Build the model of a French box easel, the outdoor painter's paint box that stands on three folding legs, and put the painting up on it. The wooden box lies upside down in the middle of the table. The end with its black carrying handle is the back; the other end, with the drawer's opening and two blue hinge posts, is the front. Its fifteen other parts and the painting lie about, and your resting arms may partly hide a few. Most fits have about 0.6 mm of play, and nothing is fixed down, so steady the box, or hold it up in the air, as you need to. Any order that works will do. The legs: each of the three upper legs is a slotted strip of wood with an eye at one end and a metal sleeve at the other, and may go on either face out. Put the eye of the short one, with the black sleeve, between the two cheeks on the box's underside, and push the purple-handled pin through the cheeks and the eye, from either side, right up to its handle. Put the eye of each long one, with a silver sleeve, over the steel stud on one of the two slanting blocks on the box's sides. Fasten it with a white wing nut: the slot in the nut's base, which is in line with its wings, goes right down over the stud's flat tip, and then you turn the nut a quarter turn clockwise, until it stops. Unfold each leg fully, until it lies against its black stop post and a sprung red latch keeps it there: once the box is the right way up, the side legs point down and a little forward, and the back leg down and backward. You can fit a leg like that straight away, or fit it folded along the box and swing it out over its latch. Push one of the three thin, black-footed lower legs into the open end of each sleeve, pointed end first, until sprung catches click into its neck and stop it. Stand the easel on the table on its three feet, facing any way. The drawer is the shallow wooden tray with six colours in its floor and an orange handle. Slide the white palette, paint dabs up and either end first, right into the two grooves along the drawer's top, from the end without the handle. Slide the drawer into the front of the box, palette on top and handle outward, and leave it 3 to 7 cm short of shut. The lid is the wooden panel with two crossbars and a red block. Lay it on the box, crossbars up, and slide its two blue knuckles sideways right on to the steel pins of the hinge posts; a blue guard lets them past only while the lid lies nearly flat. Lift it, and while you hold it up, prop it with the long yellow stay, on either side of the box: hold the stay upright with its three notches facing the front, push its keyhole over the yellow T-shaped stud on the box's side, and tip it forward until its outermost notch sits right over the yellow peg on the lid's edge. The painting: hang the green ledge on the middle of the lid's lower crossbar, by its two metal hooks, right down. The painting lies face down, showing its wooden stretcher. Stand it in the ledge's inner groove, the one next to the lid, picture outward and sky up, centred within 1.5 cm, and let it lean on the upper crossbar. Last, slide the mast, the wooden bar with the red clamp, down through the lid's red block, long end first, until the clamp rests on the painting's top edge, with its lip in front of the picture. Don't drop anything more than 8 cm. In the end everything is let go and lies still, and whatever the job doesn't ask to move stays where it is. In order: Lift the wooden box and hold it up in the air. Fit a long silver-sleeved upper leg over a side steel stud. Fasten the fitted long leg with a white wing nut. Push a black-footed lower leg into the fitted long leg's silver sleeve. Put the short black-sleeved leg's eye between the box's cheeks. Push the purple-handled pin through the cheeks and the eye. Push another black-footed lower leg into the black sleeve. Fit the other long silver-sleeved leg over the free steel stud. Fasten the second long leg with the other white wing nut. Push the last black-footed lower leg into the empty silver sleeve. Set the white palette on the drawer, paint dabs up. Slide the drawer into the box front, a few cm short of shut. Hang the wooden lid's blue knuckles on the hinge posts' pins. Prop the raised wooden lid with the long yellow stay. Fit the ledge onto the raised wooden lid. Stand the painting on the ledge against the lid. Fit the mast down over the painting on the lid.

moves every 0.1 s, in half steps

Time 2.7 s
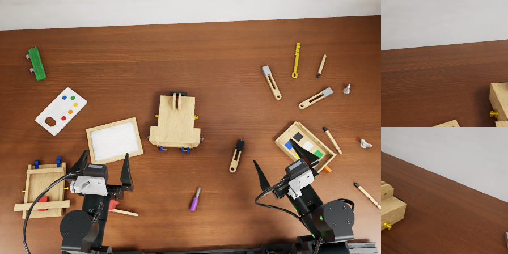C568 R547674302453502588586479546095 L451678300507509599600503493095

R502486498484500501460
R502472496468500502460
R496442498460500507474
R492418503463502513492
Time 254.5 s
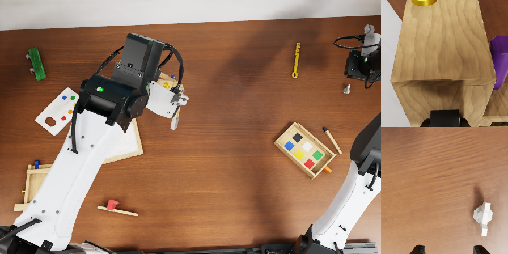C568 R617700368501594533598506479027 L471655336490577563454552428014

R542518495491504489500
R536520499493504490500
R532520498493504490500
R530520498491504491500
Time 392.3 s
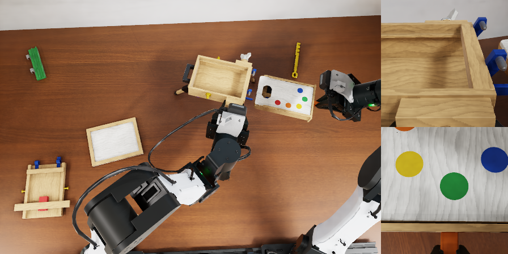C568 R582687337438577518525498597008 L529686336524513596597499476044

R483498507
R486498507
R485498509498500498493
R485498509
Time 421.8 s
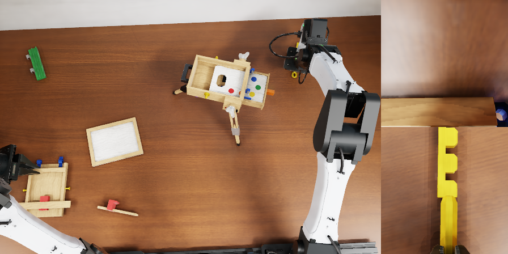C568 R588721392512586550597500476008 L392720300559581503497499600012

R500502498500500500492 L498496500502500500488
R500504494498500500493 L498496500502498500488
R500504494498500500493 L498496500502498500488
R500504494498500500493
R500504494
R500504494
R500504494
R500504496
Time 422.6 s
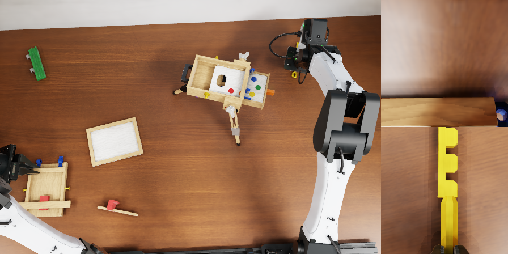C568 R588722392512586550597500476008 L392719300558581503497498600012

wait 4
R500478496
R500454496
R532424522510500501493
R562398553522500502493
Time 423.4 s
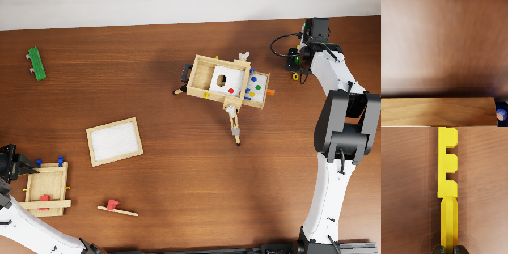C568 R589719390512588547597500476008 L392719300559581503497498600012

R584368576534498501493
R588360582538496501493
R549372566532488502493
R515378561530482502493
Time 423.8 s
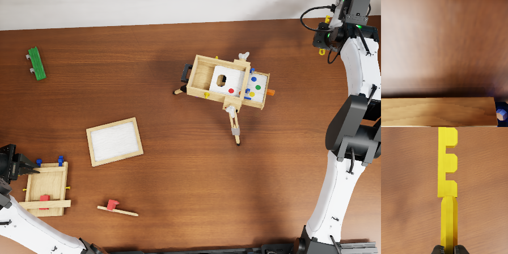C568 R604698401512578561597505475008 L392719300559581503497498600012

R454388550524478502493
R409394543520474502493
R386428527512476503493
R375458520506478504493
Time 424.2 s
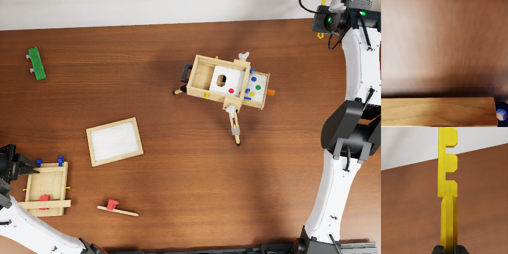C568 R594686405505574567599507485008 L392719300559581503497498600012

R382478507500482504493
R424474506502490504493
R430464505506492504493
R424456504506492504493
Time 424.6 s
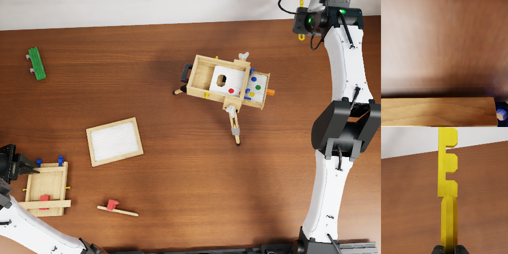C568 R582687404499577564599508492008 L392719300559581503497498600012

R408454499506490504493
R418448504508492503493
R420440502510494503493
R422432498512494503493
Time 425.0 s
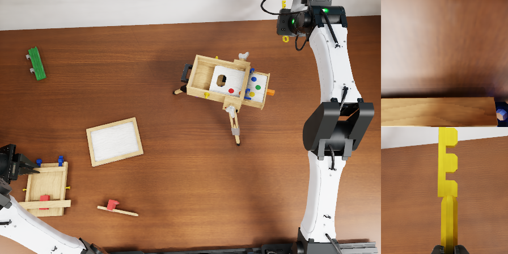C568 R569688403494579561599510497008 L392719300559581503497498600012

R413430495512494503493
R427430495512496503493
R425424490512496501493
R427416488514496501493
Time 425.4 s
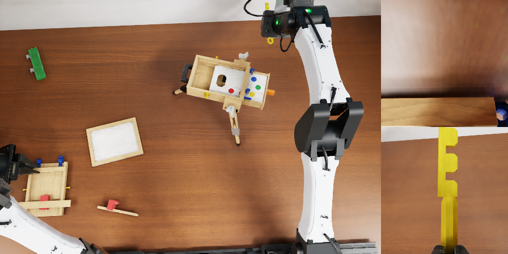C568 R557688401490580559599511501008 L392719300559581503497498600012

R417406486516496501493
R433408489516496501493
R431410487516496503493
R431406487518498503493
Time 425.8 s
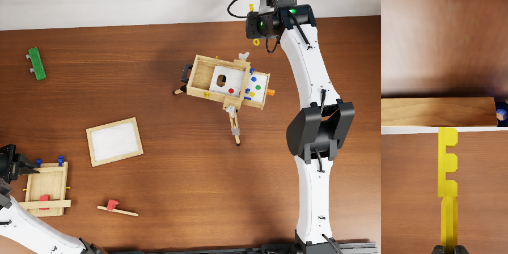C568 R546686399487580558599512505008 L392719300559581503497498600012

R422398482518498503493
R435402485518498503493
R433400485520496504493
R432398481520498504493
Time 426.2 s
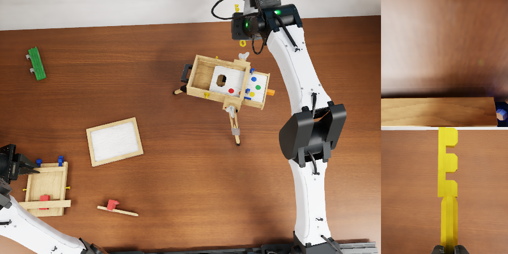C568 R535682395485580558599512509008 L392719300559581503497498600012

R424396476520496504493
R436406479518498505493
R434414473516496503493
R435422469514498503493
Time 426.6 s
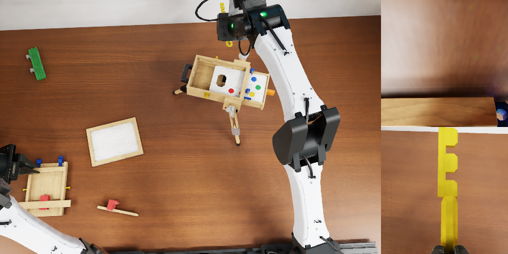C568 R524678392481579559598513514008 L392719300559581503497498600012

R425420464514496503493
R439426469512498503493
R441436464510498503493
R441438462510498503493
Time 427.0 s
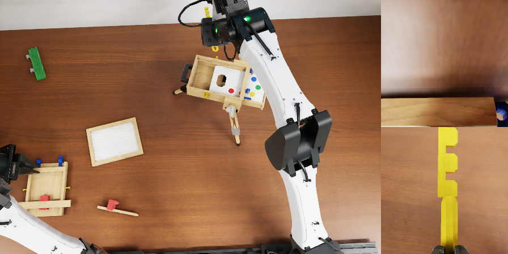C568 R514676386479579558598513517008 L392719300559581503497498600012

R432438455510496503493
R443440460510498503493
R443446456508498503493
R444454452508498501493
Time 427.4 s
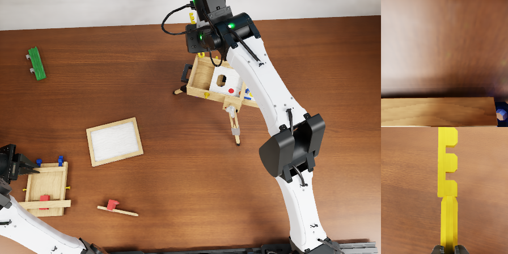C568 R504675380477580556597513521008 L392719300559581503497498600012

R438456445506496502493
R449452458508496501493
R448448456510496503493
R450452450508498501493
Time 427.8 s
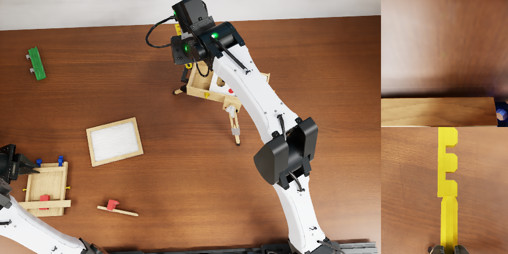C568 R495677373476581553596512525008 L392719300559581503497498600012

R439452442508496501493
R448450454510498503493
R454458449508498501493
R456460447508498501493
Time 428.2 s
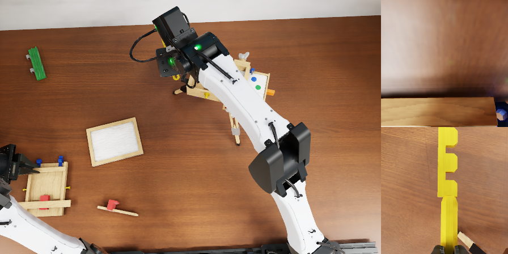C568 R487678364475583550595511529008 L392719300559581503497498600012

R447460440508496501493
R456456451510496503493
R456458449510496503493
R460462447510498503493
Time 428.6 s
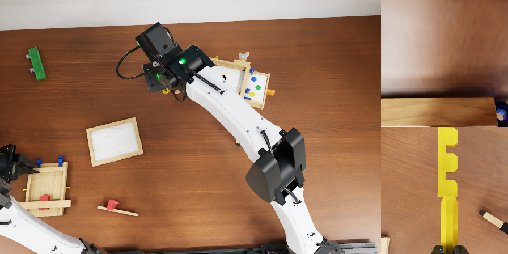C568 R479680355474584548594510533008 L392719300559581503497498600012

R451466438508496503493
R460462451508496503493
R462464451510496503493
R466470446510496503493
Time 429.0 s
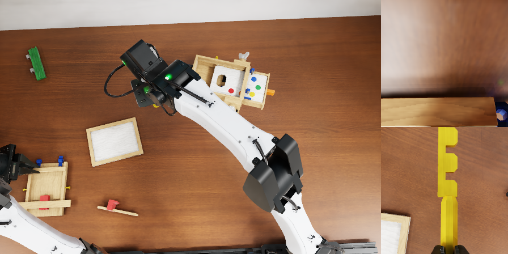C568 R473683346474585545592508538008 L392719300559581503497498600012

R459478435508494501493
R464470449508496503493
R468476450510496503493
R474484450510496503493
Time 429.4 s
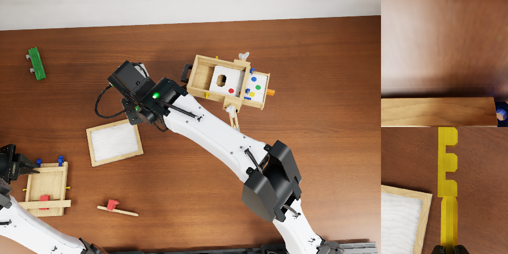C568 R468688336474587543590506542008 L392719300559581503497498600012

R473494438510492499493
R474482452510494501493
R483494461510494501493
R492506469510494501493
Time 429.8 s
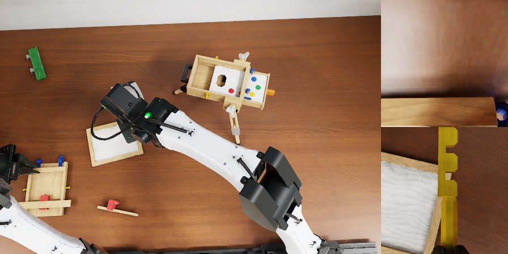C568 R465694328474588541588504547008 L392719300559581503497498600012

R497524464508492499493
R494506472508492499493
R503506492510494501493
R511510513512494503493
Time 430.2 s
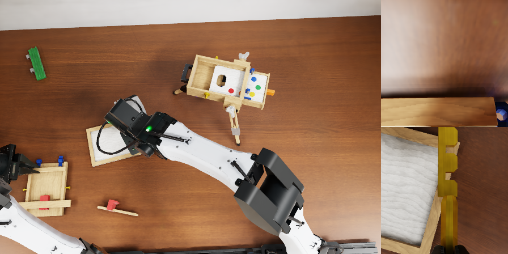C568 R466704324475588540587502550008 L392719300559581503497498600012

R528528520510494501493
R523514518508494499493
R529508534508496501493
R523502540508496505493
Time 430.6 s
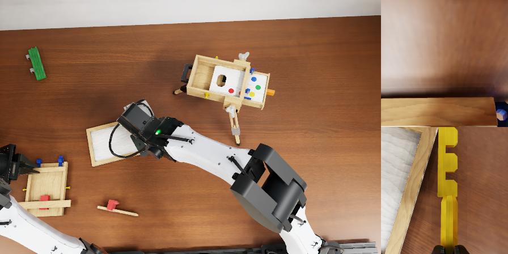C568 R471712326476588541586500552008 L392719300559581503497498600012

R527508540506496506493
R525508534506494504493
R510498523506494504493
R499500512504494504493
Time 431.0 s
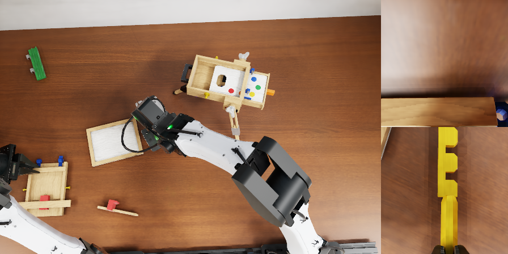C568 R476717331476588541585499552008 L392719300559581503497498600012

R490504507504496504493
R490508505
R492514505
R494518504
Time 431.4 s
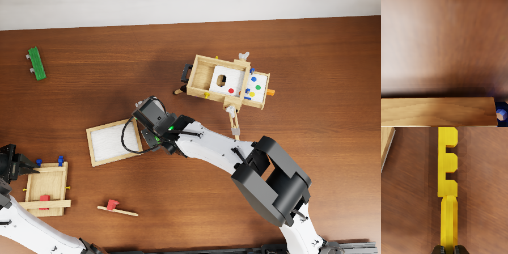C568 R475717332474587542585500553008 L392719300559581503497498600012

R496520502
R496520502
R494518502
R494518502
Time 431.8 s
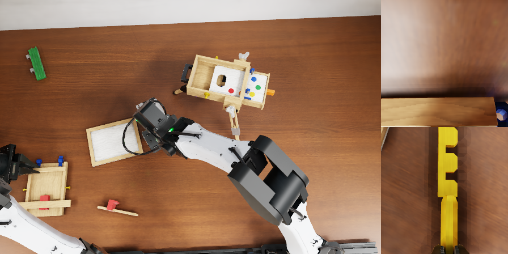C568 R476720332474587542585500553008 L392719300559581503497498600012

R494514502
R494508502
R494504504
R494502504
R494502504
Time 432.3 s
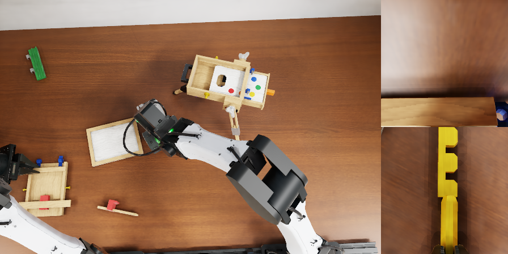C568 R476721331474587542585500553008 L392719300559581503497498600012

R494502504
R494502502
R496500502
R496500502
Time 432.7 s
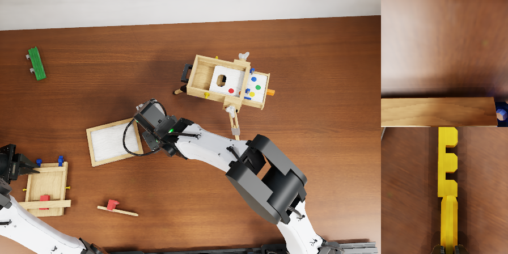C568 R475721332474587542585500553008 L392719300559581503497498600012

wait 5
R498500500500500500521
R498500500500500500521
R498498500500500500516
R498496500
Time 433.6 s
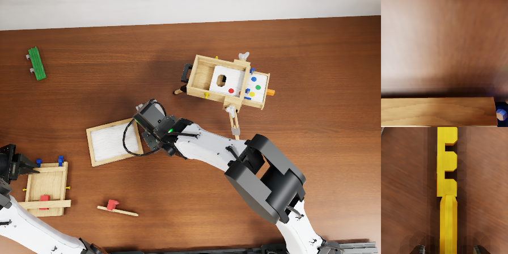C568 R475722332474587542585500553028 L392719300559581503497498600012

R498496500
R498496500
R502476496502498504500
R505458492504498506500
R507440485507498510500
R511422483509498511500
R511408485511498513500
